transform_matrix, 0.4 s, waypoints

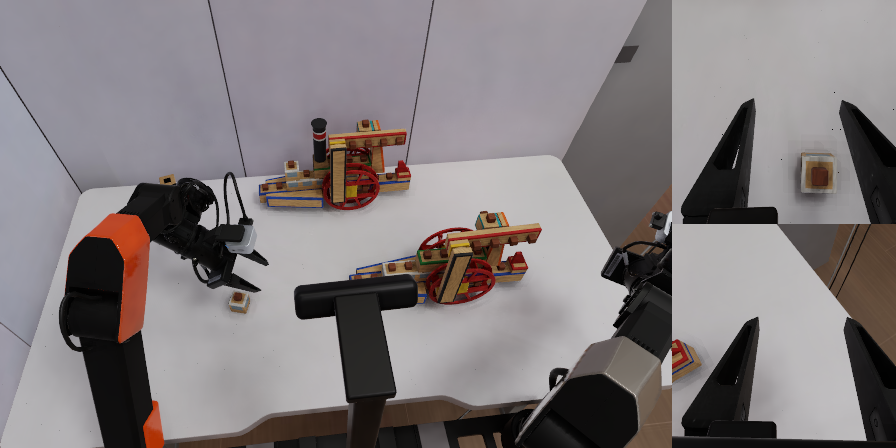R 196 -492 199, 70 -47 -54, -56 -83 -2, 52. L 298 136 99, -12 -69 -71, -97 25 -8, 52. Camera -175 45 830, 62 -7 -78, -11 -99 0
right matrix: 0.434 -0.564 0.702 0.196 -0.315 -0.826 -0.468 -0.492 0.844 -0.018 -0.536 0.199; gripper: 0.052
left matrix: -0.229 -0.966 -0.120 0.298 -0.676 0.247 -0.695 0.136 0.700 -0.078 -0.709 0.099; gripper: 0.052

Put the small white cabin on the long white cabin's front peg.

right matrix: 0.434 -0.564 0.703 0.196 -0.315 -0.826 -0.468 -0.492 0.844 -0.018 -0.536 0.199
left matrix: -0.182 -0.961 -0.207 0.306 -0.617 0.275 -0.738 0.222 0.766 -0.007 -0.643 0.053
